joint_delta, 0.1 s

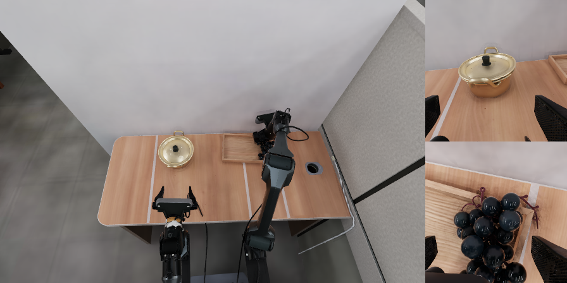R joints -20 128 -106 8 64 -30, 474 -252 57, 20 8 -98, 21 -98 -3, 100. L joints 2 0 0 -6 20 11, 180 155 145, 96 4 -26, 1 -100 -9, 100. Camera -139 18 981, 55 -1 -84, -1 -100 0

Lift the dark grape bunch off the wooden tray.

R506503518494472504500
